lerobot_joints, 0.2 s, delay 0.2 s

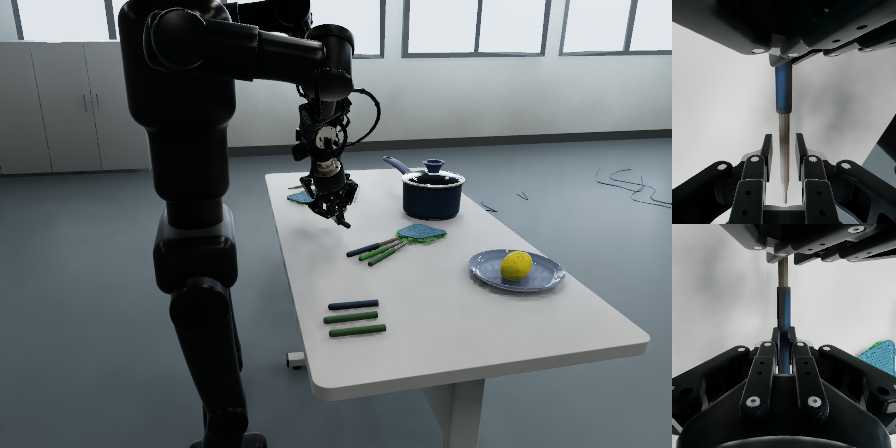R joints 81 0 -24 84 -127 29 1, 326 36 52, 26 38 -89, 88 28 37, 12. L joints -102 -8 48 -78 -119 38 3, 304 113 58, -2 6 -100, -95 -31 0, 24. Camera 69 -1220 509, 18 92 -35, 98 -19 0
{"right_j1.pos": 81.1, "right_j2.pos": 0.0, "right_j3.pos": -23.6, "right_j4.pos": 83.7, "right_j5.pos": -127.1, "right_j6.pos": 29.1, "right_j7.pos": 0.7, "right_grip.pos": 13, "left_j1.pos": -101.8, "left_j2.pos": -8.1, "left_j3.pos": 47.5, "left_j4.pos": -77.9, "left_j5.pos": -118.6, "left_j6.pos": 38.0, "left_j7.pos": 3.2, "left_grip.pos": 27}

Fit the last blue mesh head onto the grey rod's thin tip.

{"right_j1.pos": 82.1, "right_j2.pos": -5.5, "right_j3.pos": -25.7, "right_j4.pos": 86.0, "right_j5.pos": -129.1, "right_j6.pos": 25.5, "right_j7.pos": 2.4, "right_grip.pos": 0, "left_j1.pos": -105.7, "left_j2.pos": -1.4, "left_j3.pos": 48.1, "left_j4.pos": -86.2, "left_j5.pos": -117.1, "left_j6.pos": 35.4, "left_j7.pos": 2.9, "left_grip.pos": 28}
